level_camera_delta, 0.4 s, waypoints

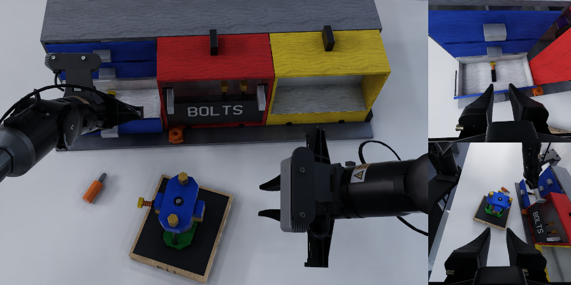R 73 551 220, -67 71 21, 4 -25 97, 27. L -186 658 432, 10 78 61, 100 -7 -7, 25. Camera 755, 0 88 48, 100 0 0

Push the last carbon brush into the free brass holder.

R497495497507495504499 L489535521484492509499
